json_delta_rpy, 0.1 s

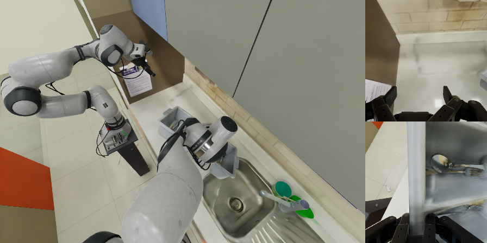R 312 -115 245, -18 21 -96, 90 43 -8, 22. L 351 466 393, 50 0 -86, -3 -100 -2, 89. Camera 84 -341 1009, 30 48 -82, 85 -53 0

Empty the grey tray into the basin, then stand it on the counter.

{"right": {"position": {"x": -5.7, "y": -17.2, "z": 6.9}, "rotation": {"roll": 2.7, "pitch": 2.2, "yaw": -1.8}, "grip": 0.00}}
